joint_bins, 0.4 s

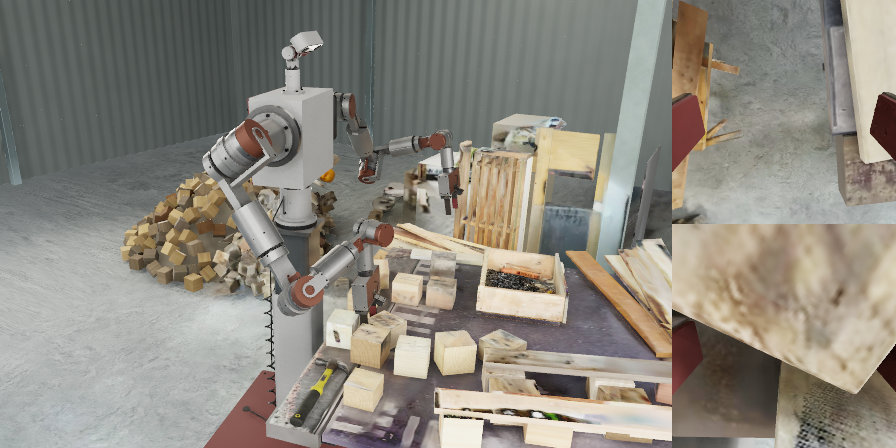R joints 129 -79 -146 -99 35 108 61, 290 -151 53, 9 -1 -100, -1 -100 1, 84. L joints -93 -47 89 -109 -45 97 -3, 428 662 170, 16 -3 -99, -17 -99 0, 84. Torso joints 205. Base. Head 0 57. Camera 680 -1698 950, -29 89 -34, 95 30 0

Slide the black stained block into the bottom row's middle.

129 123 134 140 124 126 120 255 128 128 128 128 128 128 128 255 128 128 128 128 128 128
